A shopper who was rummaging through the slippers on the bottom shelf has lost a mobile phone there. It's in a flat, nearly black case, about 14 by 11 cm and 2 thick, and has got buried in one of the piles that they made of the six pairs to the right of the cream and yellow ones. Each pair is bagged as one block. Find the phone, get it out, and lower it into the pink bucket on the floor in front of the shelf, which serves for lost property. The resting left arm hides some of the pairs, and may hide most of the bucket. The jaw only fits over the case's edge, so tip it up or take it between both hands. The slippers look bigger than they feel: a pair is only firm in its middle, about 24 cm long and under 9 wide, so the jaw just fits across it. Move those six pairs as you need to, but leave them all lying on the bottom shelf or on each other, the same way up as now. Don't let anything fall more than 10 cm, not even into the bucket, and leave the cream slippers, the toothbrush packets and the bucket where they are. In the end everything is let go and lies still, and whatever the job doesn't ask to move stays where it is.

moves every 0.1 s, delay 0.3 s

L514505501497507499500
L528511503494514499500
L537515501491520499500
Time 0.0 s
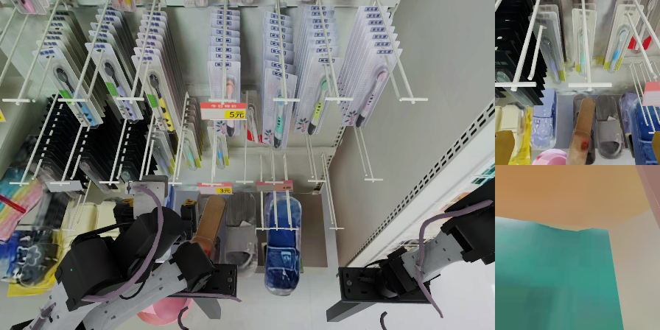C560 R653642359507554584600499492094 L456664324504557582600497497094

L539517498489523500500
L539517495488523501500
L540517493488522501500
L542516492489518501500
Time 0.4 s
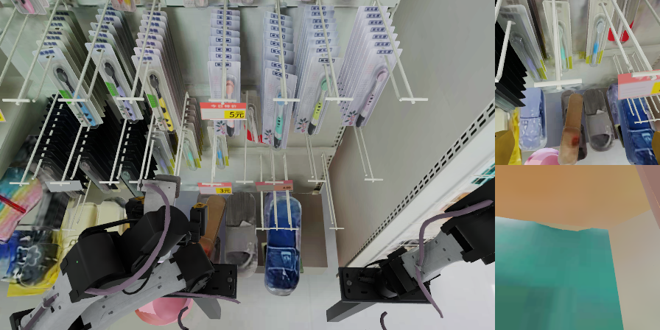C560 R653642359507554584600499492094 L464668324520562576598495479094

L544516492490515502500
L540516492491514504500
L539518492493511506500
L541517493495507506500
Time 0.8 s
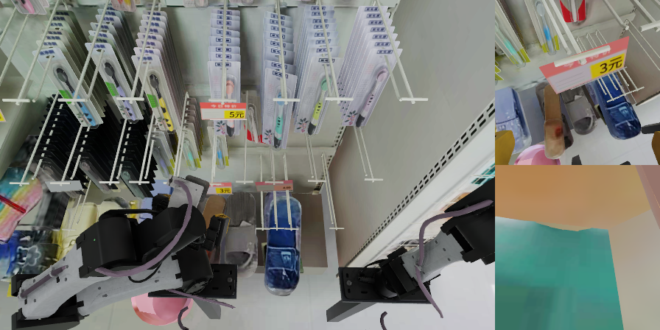C560 R653642359507554584600499492094 L476672323535568565591491460094

L541514498498498503500
L524507505501492500500
L523510505502493501500
L528513505503494501500
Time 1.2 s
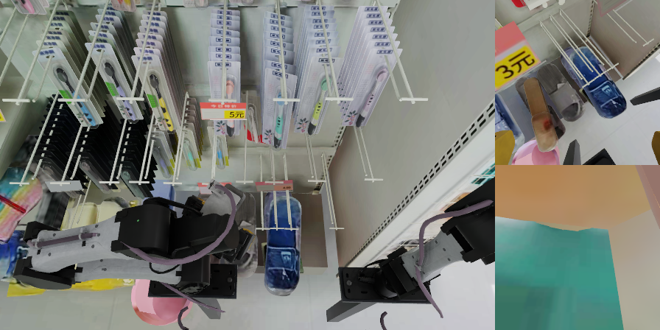C560 R653642359507554584600499492094 L491678319540576551583494444094

L535519504503495504500
L521515503503495504500
L518518504503495504500
L522522505504494502500
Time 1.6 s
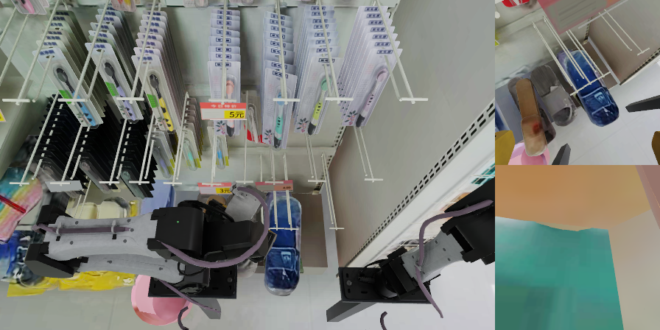C560 R653642359507554584600499492094 L501682319537576553586494449094

L526529505504493503500
L514522504504494504500
L511523505504494502500
L515527505505493500500
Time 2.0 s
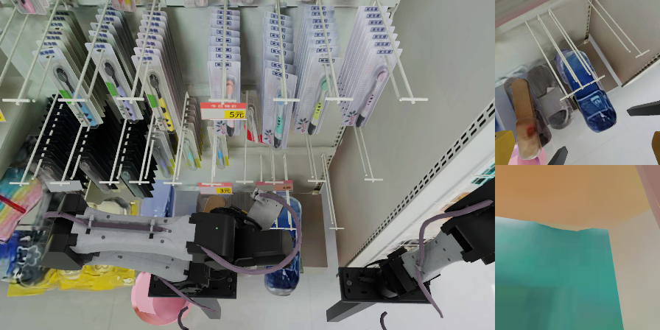C560 R653642359507554584600499492094 L511690319532577555588498452094

L517534505505492502500
L507526505504493503500
L506525505504493502500
L510528506505493499500
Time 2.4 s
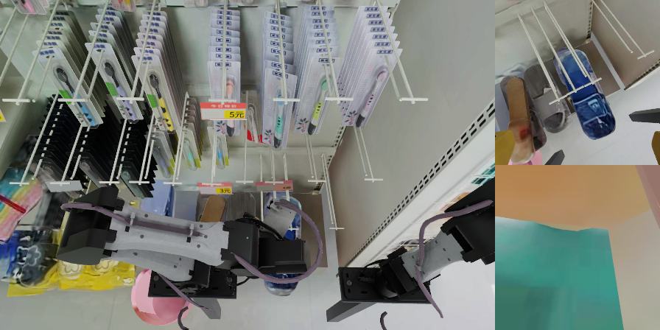C560 R653642359507554584600499492094 L517698319528577557590500456094

L510537506505493501500
L501527505505494502500
L501526505505494501500
L505530505505494499500
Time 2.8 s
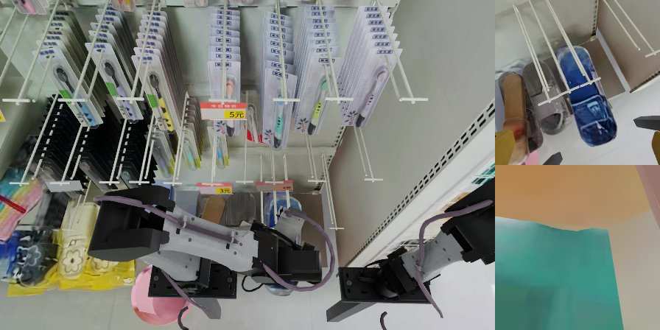C560 R653642359507554584600499492094 L521709320523577560592503461094

L504539505505493501500
L500541506506493502500
L499541506506493501500
L498539506506493500500
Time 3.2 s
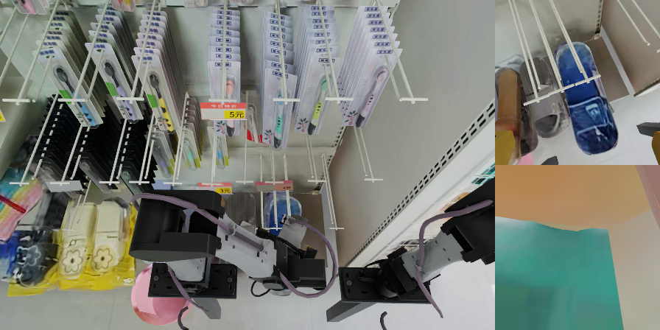C560 R653642359507554584600499492094 L524720321520575563594504466094

L497539507506493499500
L498539507506493499500
L499538507506494499500
L504538507506494497500
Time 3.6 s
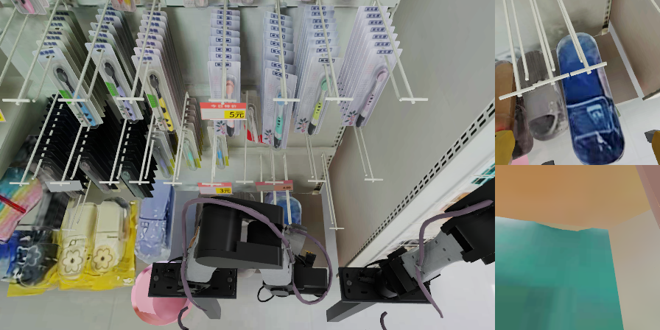C560 R653642359507554584600499492094 L525735321515574565596506471094

L508537508506494495500
L506539508506494496500
L504525507505495497500
L504525509505496497500
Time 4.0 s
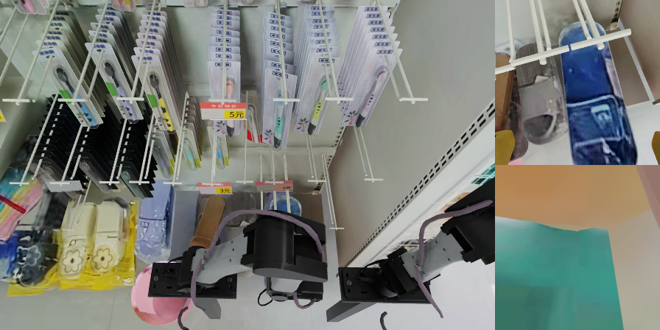C560 R653642359507554584600499492094 L524749323512572568597506476094

L508529510505495495500
L507538511506495496500
L501527511505495498500
L501523511505495497500
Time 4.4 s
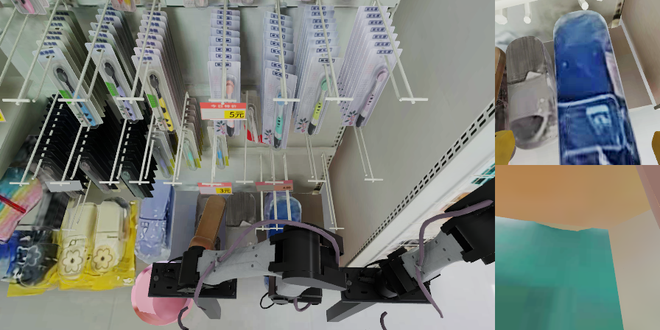C560 R653642359507554584600499492094 L525760323512571570598504479094

L504521512505496496500
L503523511505496497500
L499520510505496499500
L500514509504497499500
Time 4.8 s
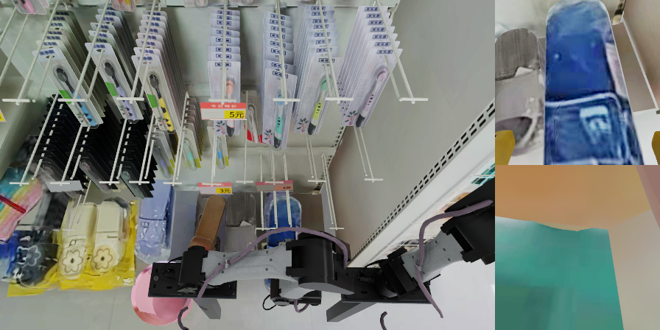C560 R653642359507554584600499492094 L527770325512569571598502482094

L501511509504497498500
L500510509504497498500
L499510508504497499500
L498510508504497499500
